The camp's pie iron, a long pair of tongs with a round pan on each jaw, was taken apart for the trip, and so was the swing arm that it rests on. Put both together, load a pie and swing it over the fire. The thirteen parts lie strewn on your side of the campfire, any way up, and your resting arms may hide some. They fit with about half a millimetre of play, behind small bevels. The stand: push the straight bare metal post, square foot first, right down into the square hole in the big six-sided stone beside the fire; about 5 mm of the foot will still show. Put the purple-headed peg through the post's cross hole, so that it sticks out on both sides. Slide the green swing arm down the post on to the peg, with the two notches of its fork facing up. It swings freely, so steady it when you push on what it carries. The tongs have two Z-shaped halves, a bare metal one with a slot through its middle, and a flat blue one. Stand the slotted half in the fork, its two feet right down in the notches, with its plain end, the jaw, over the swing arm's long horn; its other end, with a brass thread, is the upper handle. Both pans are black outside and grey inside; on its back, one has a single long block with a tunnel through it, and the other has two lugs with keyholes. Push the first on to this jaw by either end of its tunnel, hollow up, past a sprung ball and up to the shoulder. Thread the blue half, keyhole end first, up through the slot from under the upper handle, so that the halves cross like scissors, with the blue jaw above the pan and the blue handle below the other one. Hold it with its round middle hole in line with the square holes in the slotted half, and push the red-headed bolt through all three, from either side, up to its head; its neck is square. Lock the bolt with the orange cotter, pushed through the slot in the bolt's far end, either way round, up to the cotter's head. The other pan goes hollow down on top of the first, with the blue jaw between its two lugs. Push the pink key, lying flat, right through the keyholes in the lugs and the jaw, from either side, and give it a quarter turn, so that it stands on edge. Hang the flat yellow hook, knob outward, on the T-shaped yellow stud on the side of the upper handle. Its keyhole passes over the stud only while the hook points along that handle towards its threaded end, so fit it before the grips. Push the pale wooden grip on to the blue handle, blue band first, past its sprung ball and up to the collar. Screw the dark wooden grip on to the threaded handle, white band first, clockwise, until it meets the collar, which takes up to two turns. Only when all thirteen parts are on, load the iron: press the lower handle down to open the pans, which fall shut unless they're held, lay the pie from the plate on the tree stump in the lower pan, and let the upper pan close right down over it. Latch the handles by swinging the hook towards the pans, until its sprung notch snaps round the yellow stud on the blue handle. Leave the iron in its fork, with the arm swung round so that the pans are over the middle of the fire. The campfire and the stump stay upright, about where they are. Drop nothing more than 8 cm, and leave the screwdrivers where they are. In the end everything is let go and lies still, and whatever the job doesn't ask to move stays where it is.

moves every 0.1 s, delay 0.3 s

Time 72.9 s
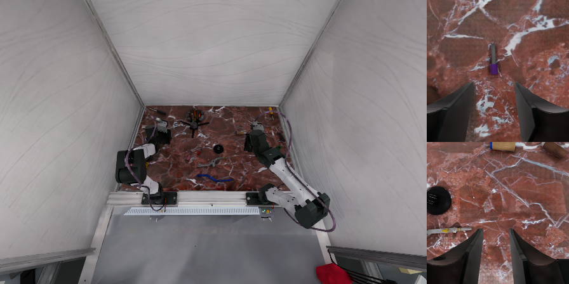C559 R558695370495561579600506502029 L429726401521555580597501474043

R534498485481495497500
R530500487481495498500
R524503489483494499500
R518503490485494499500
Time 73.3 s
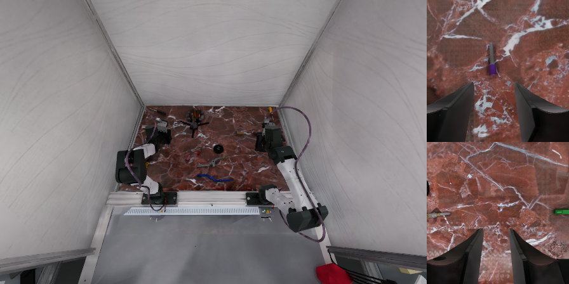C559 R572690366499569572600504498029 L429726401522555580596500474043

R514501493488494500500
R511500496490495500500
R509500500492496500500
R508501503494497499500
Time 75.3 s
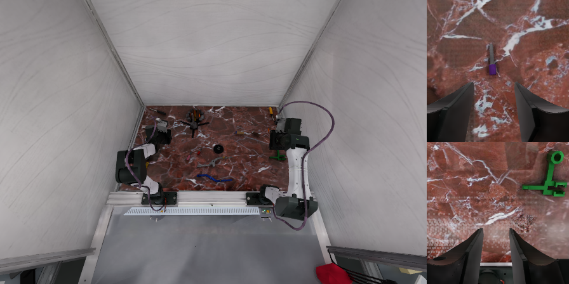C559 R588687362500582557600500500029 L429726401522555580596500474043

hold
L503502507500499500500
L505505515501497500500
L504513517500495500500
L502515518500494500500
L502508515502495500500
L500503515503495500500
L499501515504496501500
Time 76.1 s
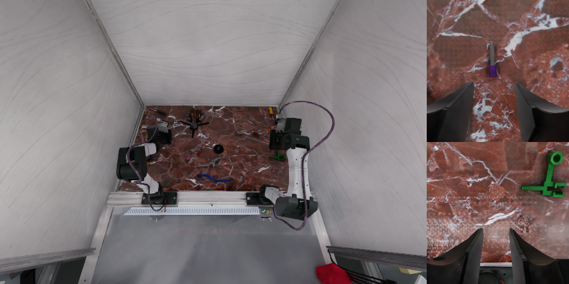C559 R588687362500582557600500500029 L429730402521557579597498476043

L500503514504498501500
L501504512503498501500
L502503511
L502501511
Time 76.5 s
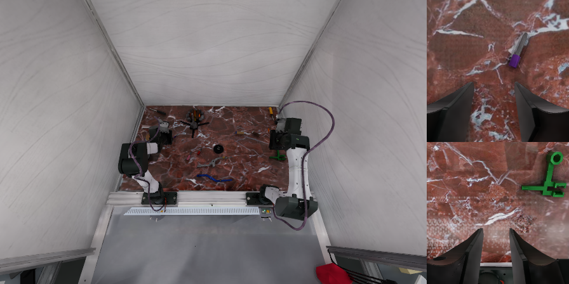C559 R588687362500582557600500500029 L429734404518558580598498480043

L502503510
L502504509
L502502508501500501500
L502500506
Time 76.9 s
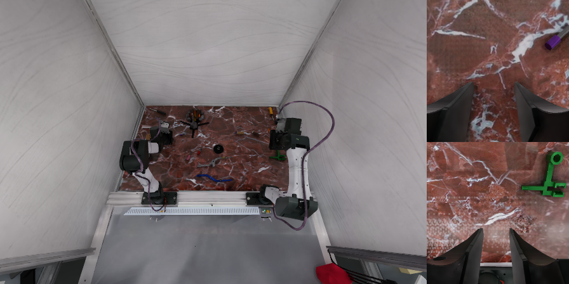C559 R588687362500582557600500500029 L429737405517557580598498481043

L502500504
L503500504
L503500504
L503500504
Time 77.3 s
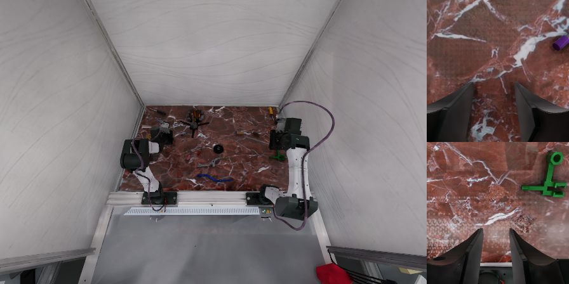C559 R588687362500582557600500500029 L429738406517556581598498481043

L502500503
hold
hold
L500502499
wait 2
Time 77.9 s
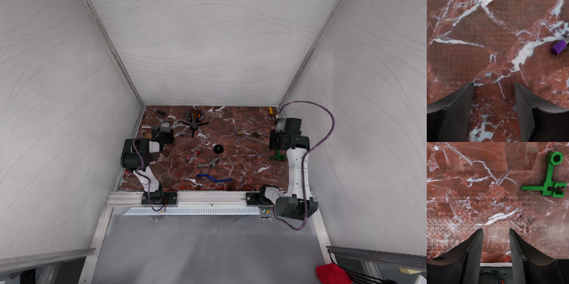C559 R588686362500582557600500500029 L429737407517556581598499480043

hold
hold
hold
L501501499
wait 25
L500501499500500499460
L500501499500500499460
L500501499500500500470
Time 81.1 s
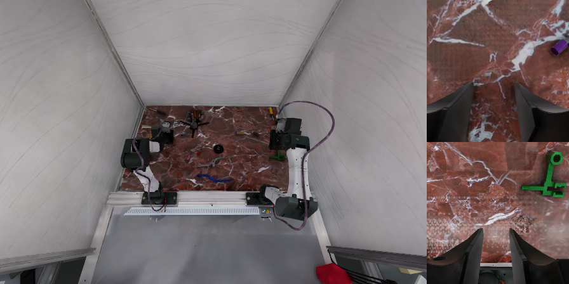C559 R588686362500582557600500500029 L429738407517556581598499480043

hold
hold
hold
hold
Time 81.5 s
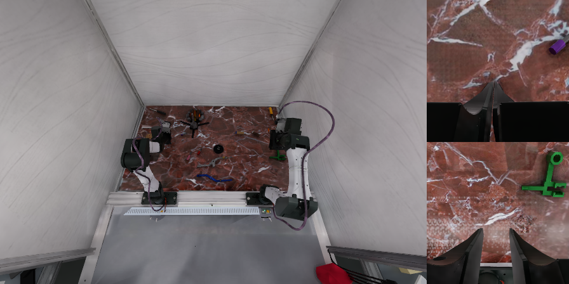C559 R588686362500582557600500500029 L430738407517556581598498480000

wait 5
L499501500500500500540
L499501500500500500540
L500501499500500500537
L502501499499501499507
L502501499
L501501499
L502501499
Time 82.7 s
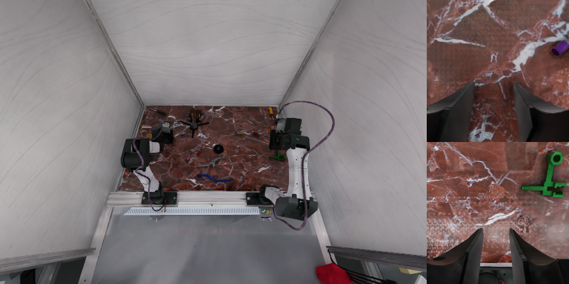C559 R588686362500582557600500500029 L429738408516556582598500481042

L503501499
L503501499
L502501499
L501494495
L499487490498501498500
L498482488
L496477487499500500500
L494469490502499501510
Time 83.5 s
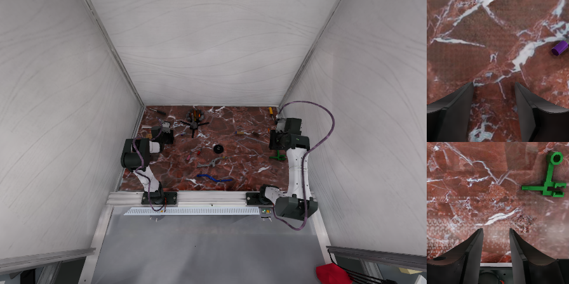C559 R588686362500582557600500500029 L430738407517556581598499481044

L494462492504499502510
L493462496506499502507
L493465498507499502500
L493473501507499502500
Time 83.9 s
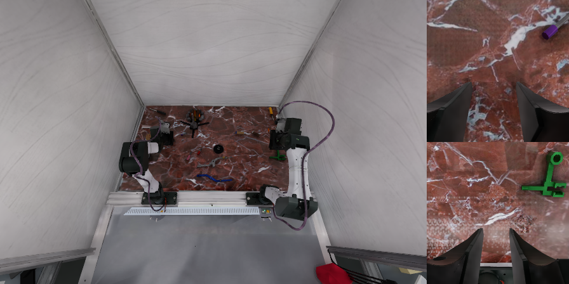C559 R588686362500582557600500500029 L430735402519561577598496480053

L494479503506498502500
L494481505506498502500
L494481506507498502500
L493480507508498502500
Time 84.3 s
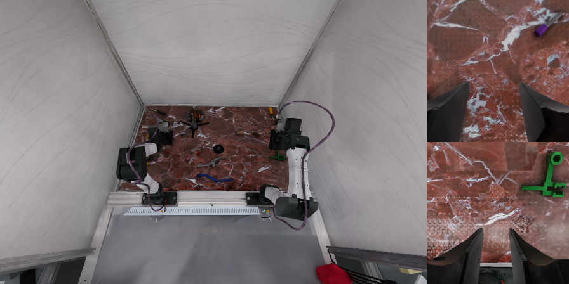C559 R588686362500582557600500500029 L430730400519561577598496479053

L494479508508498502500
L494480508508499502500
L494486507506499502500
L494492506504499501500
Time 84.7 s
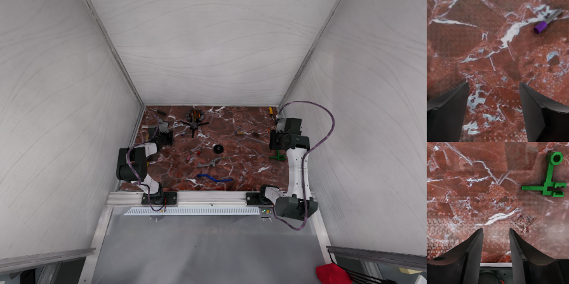C559 R588686362500582557600500500029 L430730400519561577598496479053

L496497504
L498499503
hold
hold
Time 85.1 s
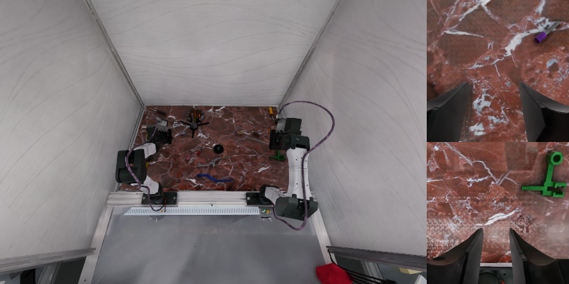C559 R588686362500582557600500500029 L429726401518557580598498480053

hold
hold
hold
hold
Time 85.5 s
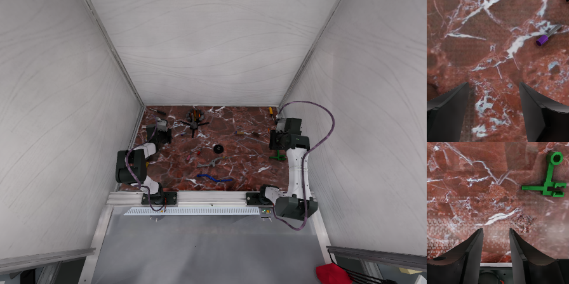C559 R588686362500582557600500500029 L429725401517556581598498480053

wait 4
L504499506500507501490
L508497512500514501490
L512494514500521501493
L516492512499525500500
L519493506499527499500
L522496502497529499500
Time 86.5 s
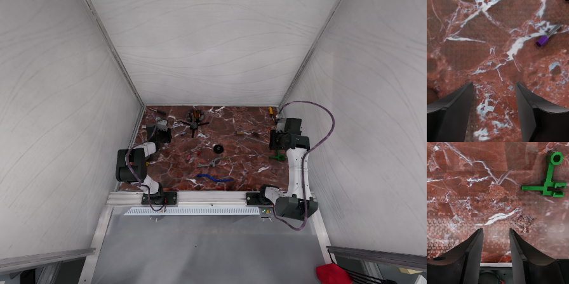C559 R588686362500582557600500500029 L429725403521556580597500475044

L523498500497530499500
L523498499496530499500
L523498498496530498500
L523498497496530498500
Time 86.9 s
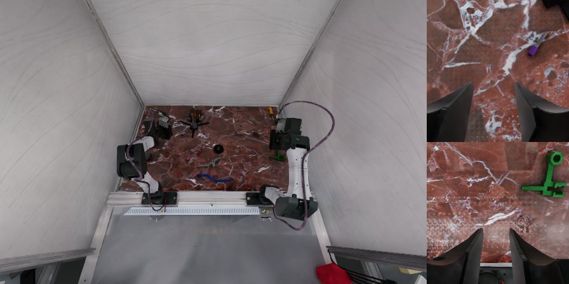C559 R588686362500582557600500500029 L432722408536555575589502455044

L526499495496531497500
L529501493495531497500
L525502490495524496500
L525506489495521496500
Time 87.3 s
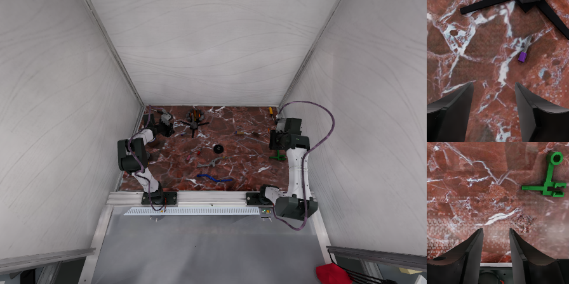C559 R588686362500582557600500500029 L436720412553556564575504434044

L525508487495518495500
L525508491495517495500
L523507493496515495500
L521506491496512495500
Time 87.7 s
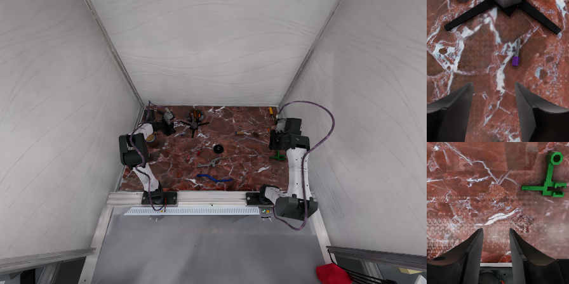C559 R588686362500582557600500500029 L439721413563558552561505421044

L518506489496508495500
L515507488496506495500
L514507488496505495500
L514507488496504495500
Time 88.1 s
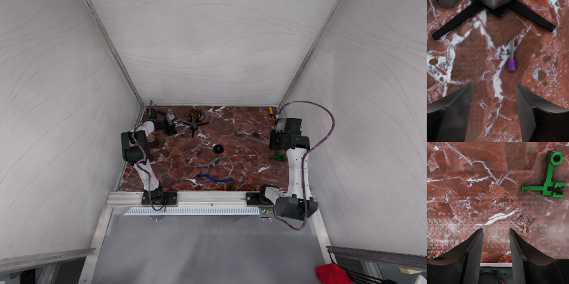C559 R588686362500582557600500500029 L441724414568558545553504415044

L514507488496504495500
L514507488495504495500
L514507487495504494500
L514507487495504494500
